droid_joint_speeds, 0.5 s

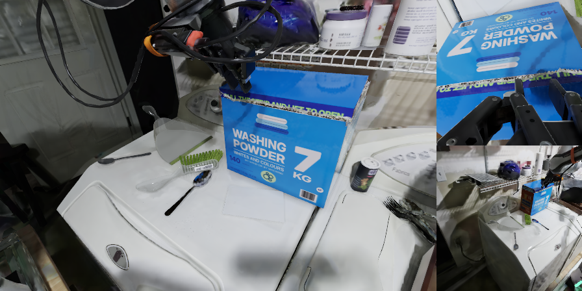R joints -4 -12 -18 -127 -3 144 -11, 561 -228 296, 43 -14 -89, 18 98 -7, 32. Camera 200 -482 451, 61 55 -57, 63 -77 -7

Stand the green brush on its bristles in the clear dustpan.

[-0.02, -0.27, 0.19, -0.59, -0.06, 0.15, 0.22, 0.64]
